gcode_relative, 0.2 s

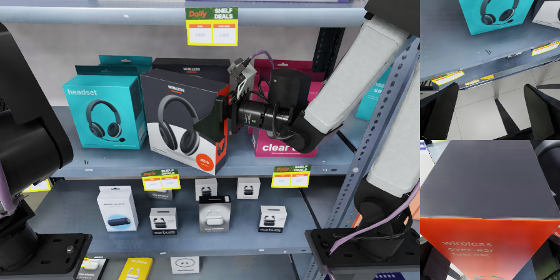R 274 -19 143, 51 86 -3, 86 -51 -1, 87. L 169 342 209, 82 -27 -50, -31 -95 0, 86. Camera -256 -4 424, 84 -3 -55, -3 -100 1

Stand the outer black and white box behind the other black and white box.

T1 G91 G1 X-8.3 Y-14.1 Z2.1 A-0.1 B0.5 C0.2 S87.0
T2 G91 G1 X0.0 Y-0.3 Z0.0 A0.0 B0.0 C0.0 S86.6
